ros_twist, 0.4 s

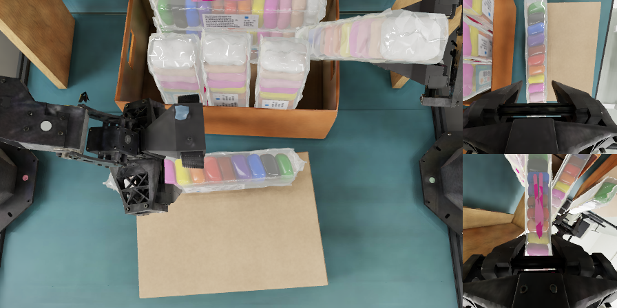R 120 -195 330, 21 93 -31, -87 3 -49, 40. L -13 74 194, 2 -41 -91, -100 -8 1, 64. Camera -157 -17 795, 27 1 -96, 1 -100 -1

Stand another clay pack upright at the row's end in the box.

right_twist: {linear: {x: 0.010, y: 0.026, z: -0.108}, angular: {x: -0.15, y: 0.47, z: -0.09}}
right_gripper: {position: 0.000}
left_twist: {linear: {x: 0.000, y: 0.000, z: 0.000}, angular: {x: 0.00, y: 0.00, z: 0.00}}
left_gripper: {position: 0.064}
